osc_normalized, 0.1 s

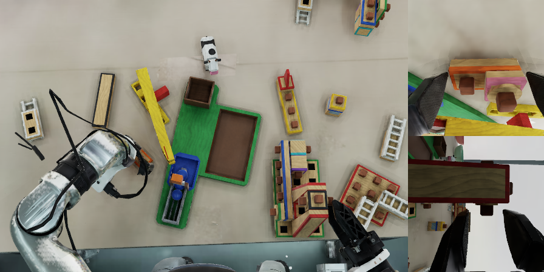R 188 -219 169, 87 49 -2, 1 1 100, 36. L 331 148 16, 20 -15 -97, 71 71 3, 81. Camera 78 5 928, 31 -1 -95, -2 -100 0

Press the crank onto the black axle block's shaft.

[-0.001, -0.002, -0.001, 0.000, 0.000, 0.000, 0.08, 0.002, -0.001, 0.001, 0.000, 0.000, 0.000, -1.00]
